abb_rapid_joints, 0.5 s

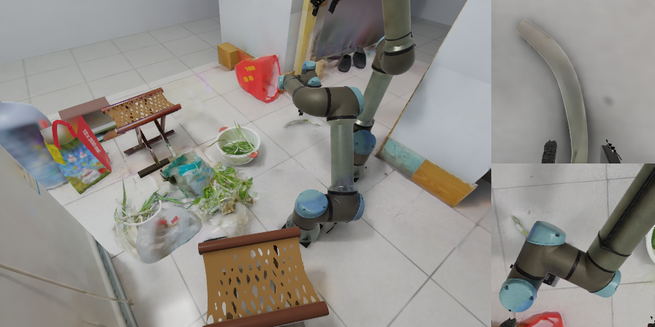R joints -61 -91 -26 -145 80 47, 360 -246 698, 20 -7 -98, 31 95 0, 87. L joints -135 -134 -64 -73 90 92, 445 -400 87, 0 0 -100, 69 -72 0, 32. Camera -152 790 1014, 45 -49 -74, -74 -67 0
T_ROB_R: MoveAbsJ [-61.1,-90.6,-26.5,-145.2,80.4,46.8], vmax, fine, tool0;
T_ROB_R: g_MoveTo 87.0;
T_ROB_L: MoveAbsJ [-135.2,-134.4,-63.6,-72.6,89.6,91.6], vmax, fine, tool0;
T_ROB_L: g_MoveTo 32.2;

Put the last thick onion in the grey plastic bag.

T_ROB_R: g_MoveTo 87.1;
T_ROB_L: MoveAbsJ [-135.2,-137.6,-66.3,-66.6,89.6,91.6], vmax, fine, tool0;
T_ROB_L: g_MoveTo 31.9;
